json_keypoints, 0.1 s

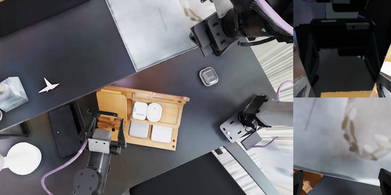R 270 -259 311, 47 0 -88, 0 -100 0, 90. L 252 73 138, 70 -68 -21, -70 -72 0, 76. Camera 151 5 787, 14 -10 -99, -58 -81 0
{"right": {"points": [213.2, -258.9, 417.0, 270.3, -203.8, 311.6, 269.9, -313.4, 311.1]}, "left": {"points": [167.7, 155.0, 162.6, 218.0, 38.4, 138.1, 285.4, 107.5, 137.8]}}

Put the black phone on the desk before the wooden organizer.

{"left": {"points": [163.8, 160.0, 161.7, 217.6, 48.5, 132.8, 276.5, 108.9, 132.4]}}
